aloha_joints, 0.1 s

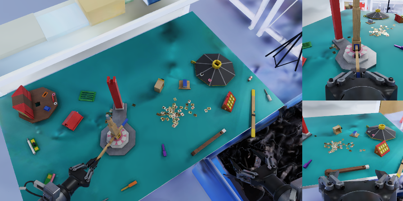R joints -118 72 72 137 24 -33 -38, 295 -326 146, 78 22 -59, 27 -96 1, 90. L joints 105 -34 -32 -120 -35 7 10, 359 196 63, 67 -55 -51, -63 -78 1, 8. Camera 167 11 906, 45 -5 -89, -12 -99 0
[1.834, -0.595, -0.553, -2.088, -0.615, 0.117, 0.176, 0.09, -2.053, 1.257, 1.252, 2.382, 0.410, -0.570, -0.659, 1.00]

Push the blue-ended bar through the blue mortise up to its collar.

[1.739, -0.611, -0.487, -2.080, -0.612, 0.162, 0.163, 0.00, -2.053, 1.257, 1.252, 2.382, 0.410, -0.570, -0.659, 1.00]
